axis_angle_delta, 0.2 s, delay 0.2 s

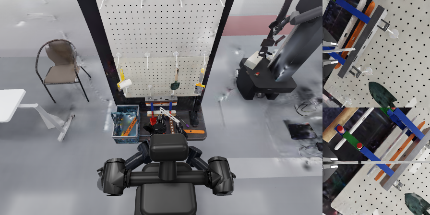R 476 -110 192, 96 14 25, -6 -76 64, 4. L 449 23 354, 99 -15 -5, -10 -81 58, 21. Camera -156 18 1342, 57 1 -82, 0 -100 -1

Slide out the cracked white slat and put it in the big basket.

right position: 0.0 1.2 0.1; rotation: 0.96 -0.24 -0.17 3.7; gripper: 0.0
left gripper: 2.2
